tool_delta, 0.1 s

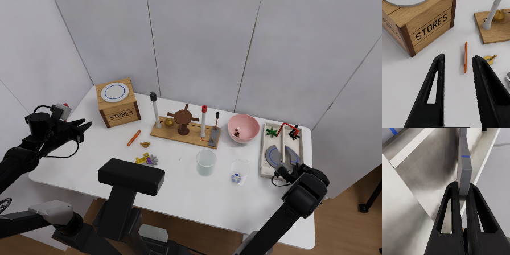R 449 917 471, 23 43 87, 44 -85 30, 6. L -381 688 526, 38 42 83, 91 -1 -41, 28. Camera 965, 0 81 59, 100 0 0

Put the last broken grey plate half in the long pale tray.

R502503501499501499514 L501497509502499500540
